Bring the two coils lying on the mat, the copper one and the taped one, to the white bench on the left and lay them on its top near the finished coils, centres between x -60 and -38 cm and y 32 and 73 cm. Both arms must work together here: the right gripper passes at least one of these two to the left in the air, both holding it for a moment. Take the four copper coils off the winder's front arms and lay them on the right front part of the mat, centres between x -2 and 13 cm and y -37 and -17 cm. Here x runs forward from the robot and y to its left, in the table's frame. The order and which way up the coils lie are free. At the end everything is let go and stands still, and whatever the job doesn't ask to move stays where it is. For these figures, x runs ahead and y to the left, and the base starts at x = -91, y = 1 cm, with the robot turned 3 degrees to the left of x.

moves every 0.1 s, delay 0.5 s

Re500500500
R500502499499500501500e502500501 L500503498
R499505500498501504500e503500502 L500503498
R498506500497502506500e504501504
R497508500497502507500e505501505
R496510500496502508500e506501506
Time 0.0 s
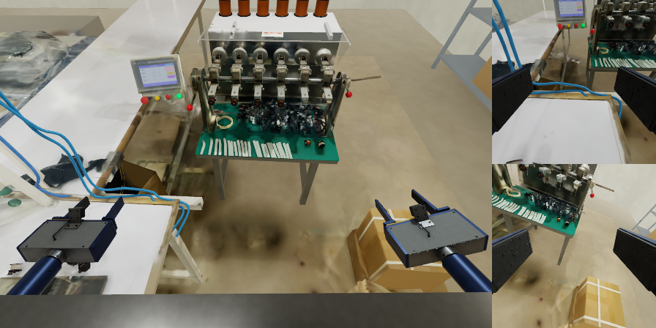C550 R597637336498536593595471513087e614619193 L400636336500535594600502499086e399622192 E500550

R495513500495503510500e507501508
R495514500494504512500e508502509
R495515500493504513500e508502509
R495516499493505514500e508502510
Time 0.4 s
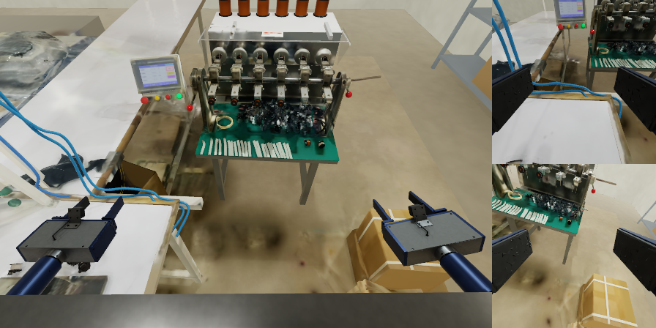C550 R596639336497538592597480512087e615620195 L400636336500535594600502500086e399622192 E500550

R495517498493506514500e509501510
R495518498491507515500e510501512
R496519498490508515500e511502514
R497519497490508515500e511501513
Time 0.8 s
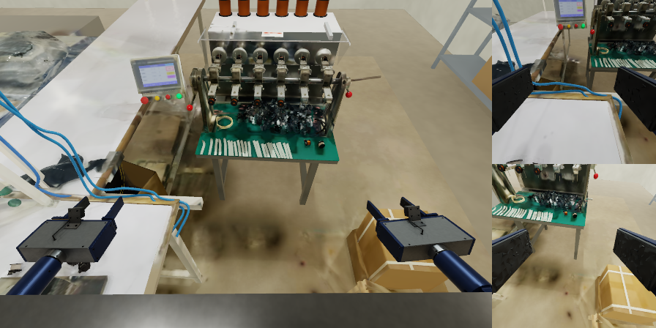C550 R593645336494546589600501506087e618621199 L400636336500535594600502500086e399622192 E500550

R497520496490509515500e511500513
R498520495490511515500e511500514
R500520494489512514500e511499515
R502520493488513513500e512499516
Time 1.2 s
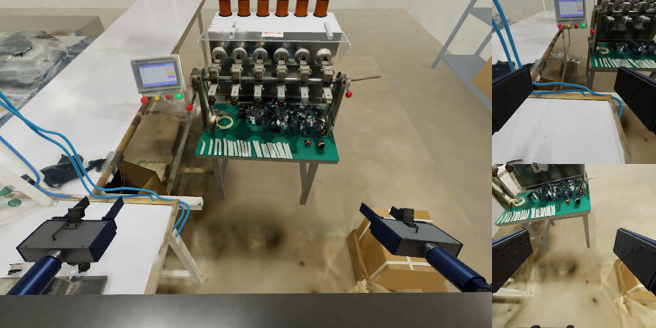C550 R590653336490555583596526494087e621622204 L400636336500535594600502500086e399622192 E500550

R503519493489514513500e512499516
R504519492489514512500e511498515
R506519491489515511500e511498515
R509517491489516510500e511497516
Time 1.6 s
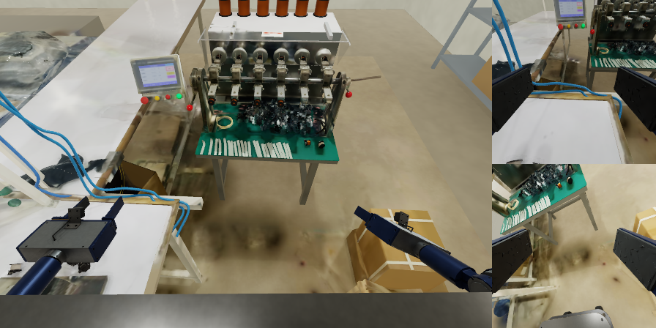C550 R589661334488564576587544476087e625622209 L400636336500535594600502500086e399622192 E500550

R511516490489516508500e511497516
R512515490490517507500e511496516
R513514490490518507500e511496515
R515513490491518506500e510495514
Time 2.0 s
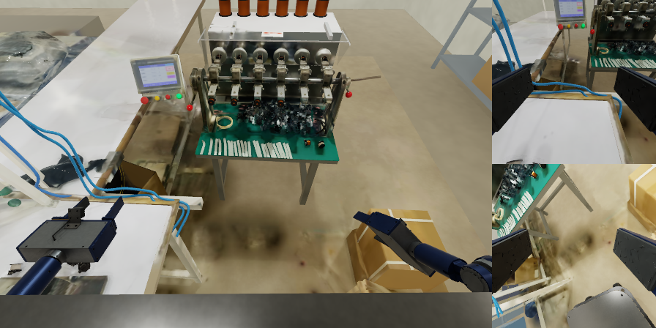C550 R589670330489575565565555448087e630622216 L400636336500535594600502500086e399622192 E500550

R516511490492517504500e510495513
R516509490492517503500e509495513
R517508491493517503500e509495513
R517507491494516502500e509494511
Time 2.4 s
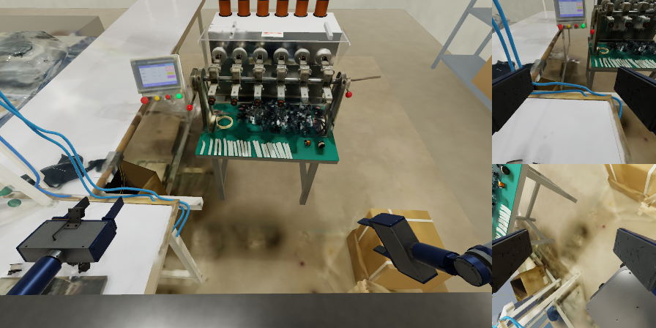C550 R593677326494584554541552425087e634621222 L400636336500535594600502500086e399622192 E500550

R518506491494516501500e508495510
R517504492495515500500e507495510
R517503492496514500500e507495508
R516503493497512499500e506495506
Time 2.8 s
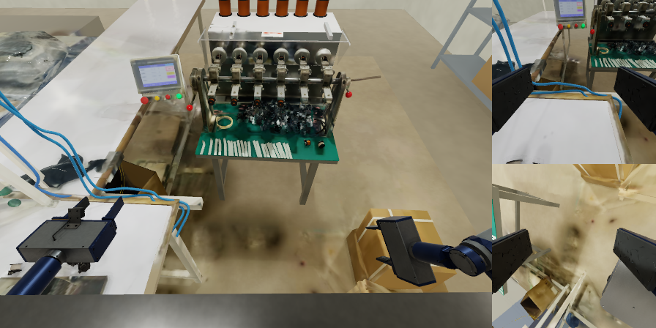C550 R598681323500589546518545413087e637619228 L400636336500535594600502500086e399622192 E500550

R514502494498510499500e505496506
R512501495498509499500e505496505
R511500496498507499500e504497504
R509499497499505499500e503497503
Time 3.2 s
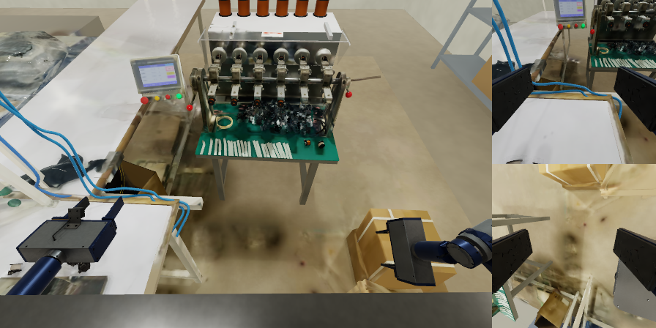C550 R604684319507593537496538407087e640617232 L400636336500535594600502500086e399622192 E500550

R506499498500503499500e502498501
R504499499e501499500
R503499500
R503500500
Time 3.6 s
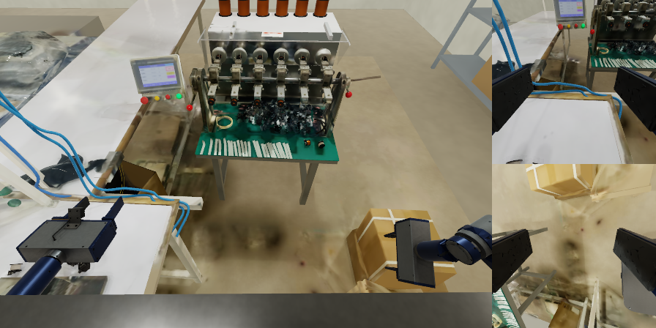C550 R608685317512594532482534408087e642616234 L400636336500535594600502500086e399622192 E500550

R503500499
R504499499
R502499500
hold
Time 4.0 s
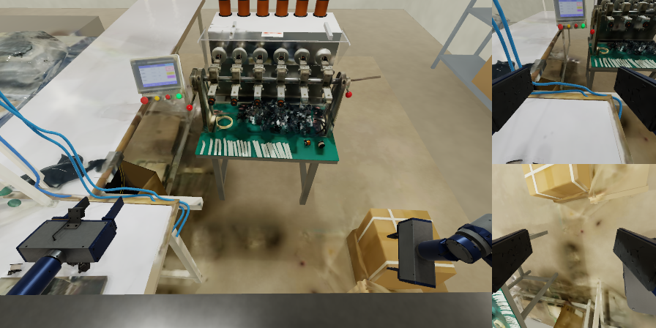C550 R609685316513594531479533408087e642616235 L400636336500535594600502500086e399622192 E500550

hold
hold
L510501498499501497469
L520502497498503494469
L542505493497506489488
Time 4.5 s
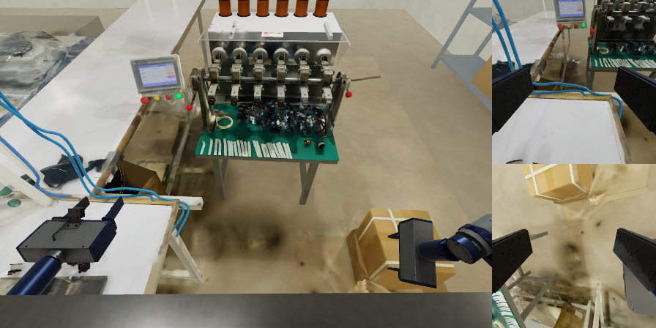C550 R610685316514594531479534408087e642616235 L400636336500535594600502500086e399622192 E500550

L559507490496509485500
L567509488495509482500
L567509488495509482500
L569511487495510482500e499502502
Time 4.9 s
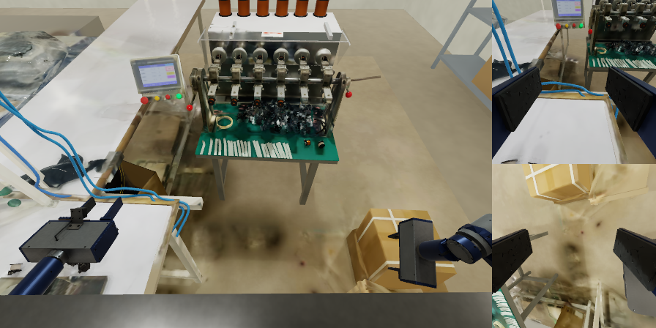C550 R610685316514594531479534408087e642616235 L403636335502536593600499498063e400622192 E500550

L569511487495510482500e497503505
L568512488495510482500
L568514488495510481500
L568515488495510481500
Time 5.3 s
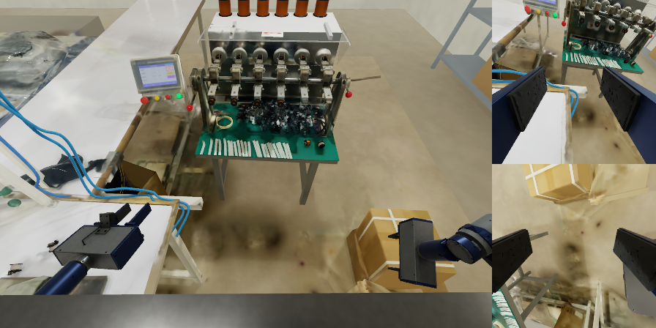C550 R610685316514594531479534408087e642616235 L431640331525539589595473485056e402622191 E500550

L567515488495510482500
L567517488495510482500
L567518489495510482500
L566519489495510482500
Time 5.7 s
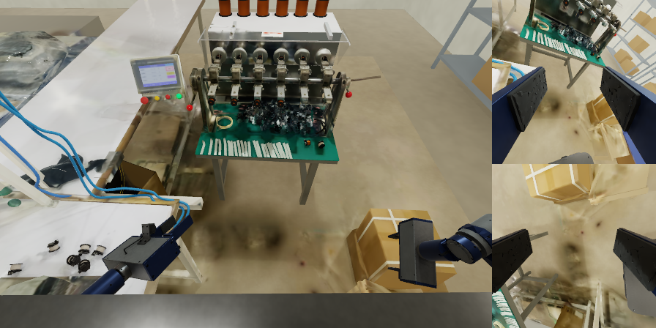C550 R610685316514594531479534408087e642616235 L461647324548536580581446476056e402624194 E500550

L564519489495509482500
L556517491496508484500
L548514493497507486500
L532508497498505491500
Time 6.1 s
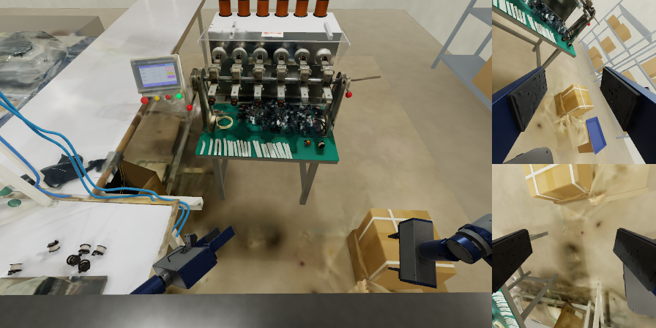C550 R610685316514594531479534408087e642616235 L486653320566527570562427471056e401628202 E500550

L519504498499503495500
L509502499
L502500500
hold
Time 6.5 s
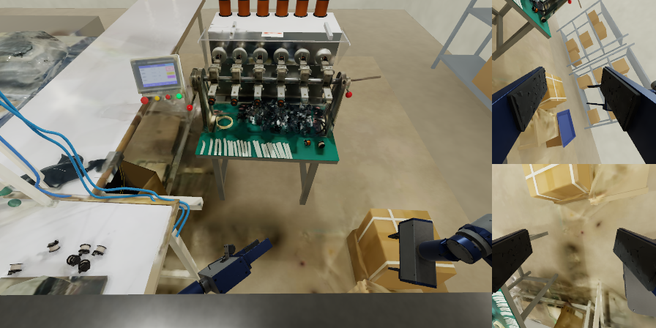C550 R610685316514594531479534408087e642616235 L514663314580512558535411470056e401633218 E500550

hold
B504498503
B509497506
B514495508
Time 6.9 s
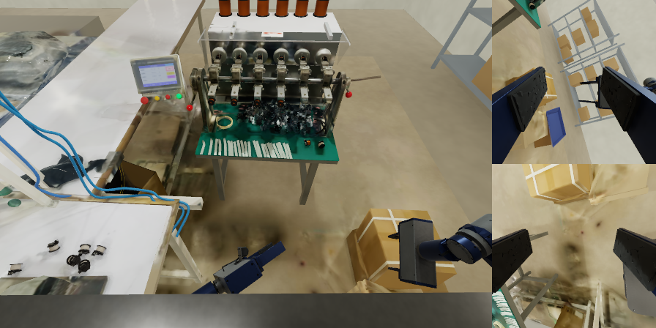C550 R610685316514594531479534408087e642616235 L519664314582509556531410470056e402635226 E500550

B517494510
B518493511
B518493511
B518493511
B518493511
B518494511
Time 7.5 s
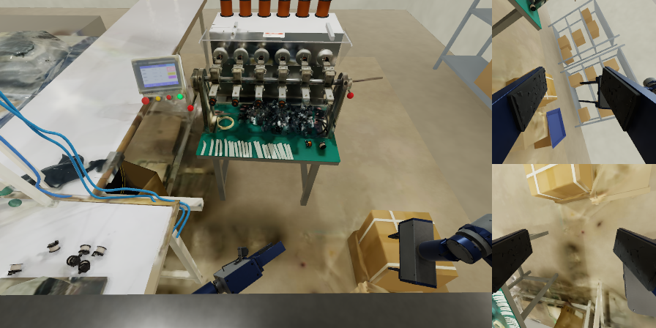C549 R609685319514594531479534408087e642616238 L518664317582509556531410470056e402635228 E500550

B518494511
B518494511
B518493511
B517493511
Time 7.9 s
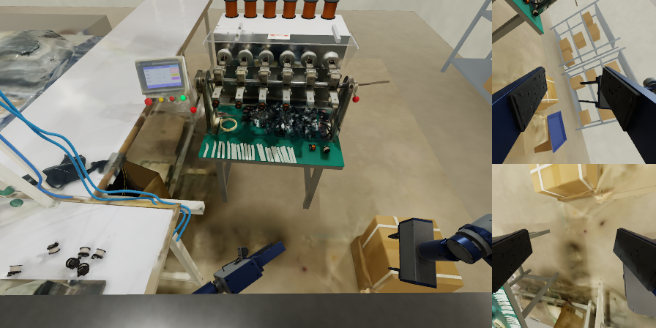C549 R613686317513594531480534408087e646616236 L522664314582509557531410470056e406635224 E500550

B517493511
B517493511
B518493511
B518493511
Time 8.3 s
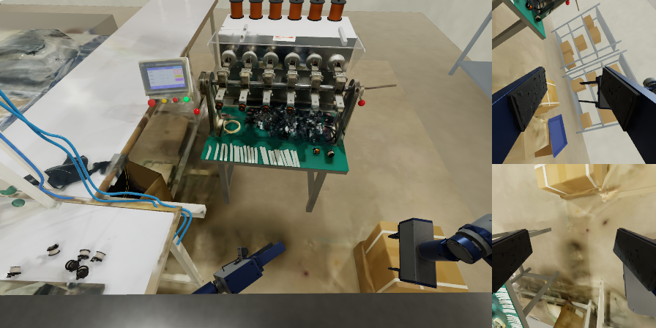C550 R614684316513594531480534408087e647614235 L523662313582509557531410470056e408633224 E500550

B518493511
B518493511
B518493511
B518493511
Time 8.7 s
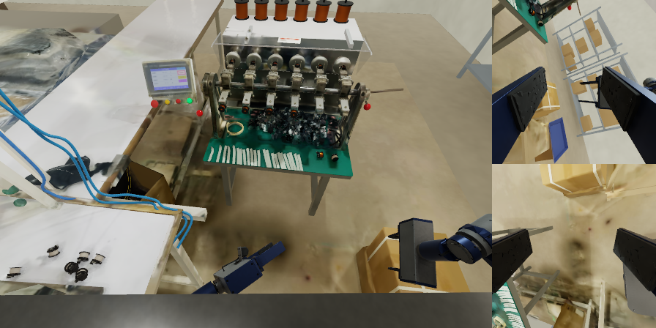C549 R609689321514594531479534408087e641619239 L518667319583509556530410470056e401638231 E500550

B518493511
B518494511
B518494511
B518494511
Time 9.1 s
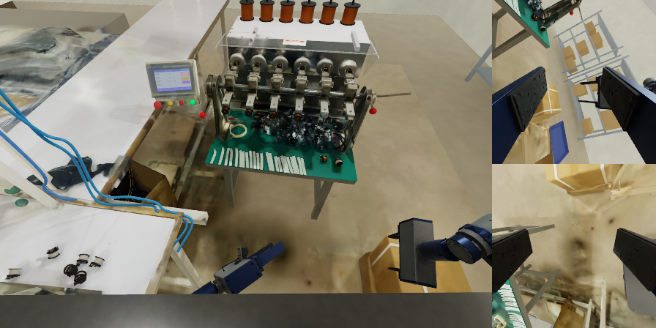C549 R607684322514594531479534408087e640615241 L516663319582509556531410470056e400634230 E500550

B518493511
B517493511
B517493511
B517493511
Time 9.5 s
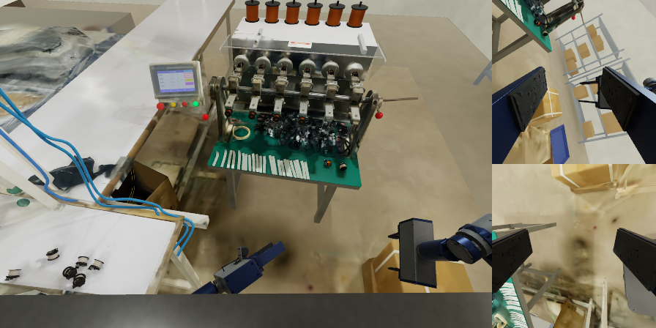C549 R610685321513594531480534408087e643615240 L519664318582509557531410470056e403635229 E500550

B518493511
B518493511
B518493511
B518493511
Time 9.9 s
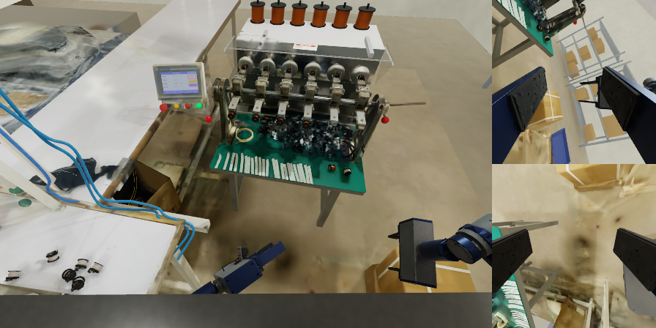C550 R610688316514594531479534408087e643619235 L519667314582509556531410470056e403638225 E500550

B518493511
B518493511
B518493511
B517493511
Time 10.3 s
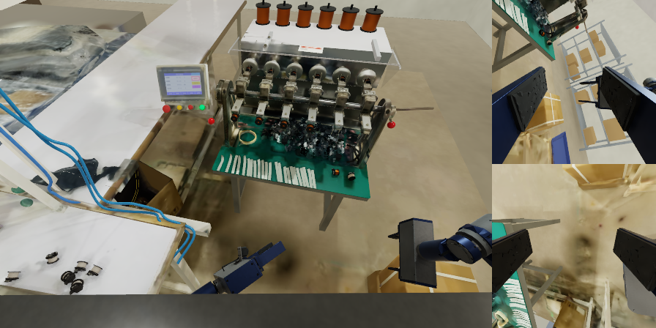C550 R613690314514594531479534408087e646620232 L522669311582509556531410470056e406640222 E500550

B517493511
B517494511
B518494511
B518494511
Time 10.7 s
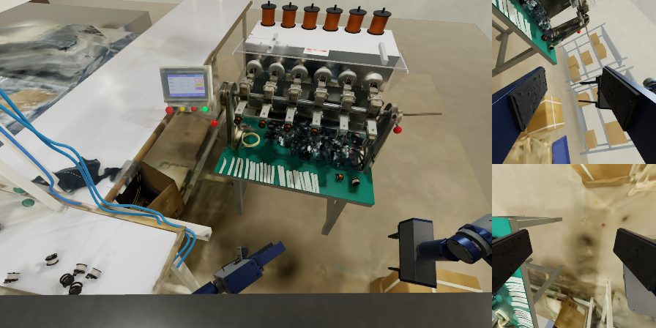C550 R607687313514594531478534408087e638618232 L516666312583509555530410469056e398637224 E500550

B518493510
B518493511
B517493511
B517493511
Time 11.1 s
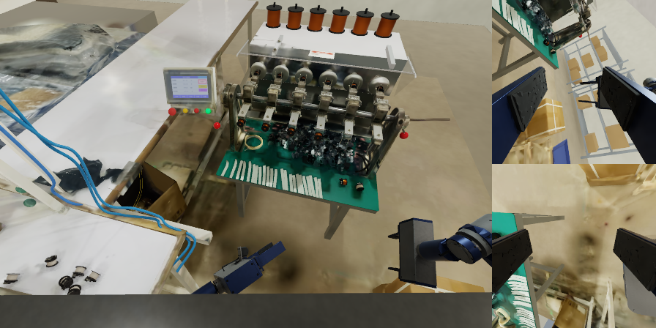C550 R610685316514594531479534408087e642616235 L519664314582509556531410470056e402635225 E500550

B517493511
B518493511
B518493511
B518493511
